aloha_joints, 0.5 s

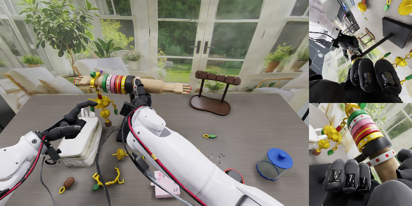R joints -57 -85 37 -84 66 1 -58, 591 78 286, 78 47 42, -50 6 86, 84, tips -55 -100 208, -41 -206 205, -10 -117 108, 4 -115 106, 15 -113 96. L joints 97 -51 -90 -92 -9 -27 -28, 436 199 258, -11 -99 4, 99 -11 -8, 93, tips -66 102 194, -46 217 193, -8 129 111, 4 125 97, 20 119 86. Camera 87 -21 690, 73 2 -68, 2 -100 -1
[1.695, -0.898, -1.572, -1.609, -0.159, -0.470, -0.483, 1.00, -0.066, 0.102, 0.194, -0.046, 0.217, 0.193, -0.008, 0.129, 0.111, 0.004, 0.125, 0.097, 0.020, 0.119, 0.086, -0.998, -1.490, 0.652, -1.459, 1.154, 0.023, -1.005, 0.86, -0.055, -0.100, 0.208, -0.041, -0.206, 0.205, -0.010, -0.117, 0.108, 0.004, -0.115, 0.106, 0.015, -0.113, 0.096]

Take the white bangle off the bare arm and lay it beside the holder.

[1.695, -0.898, -1.572, -1.609, -0.159, -0.470, -0.483, 1.00, -0.066, 0.102, 0.194, -0.046, 0.217, 0.193, -0.008, 0.129, 0.111, 0.004, 0.125, 0.097, 0.020, 0.119, 0.086, -0.997, -1.491, 0.653, -1.459, 1.154, 0.023, -1.005, 0.65, -0.044, -0.108, 0.210, -0.030, -0.194, 0.207, -0.010, -0.117, 0.108, 0.004, -0.115, 0.106, 0.015, -0.113, 0.096]
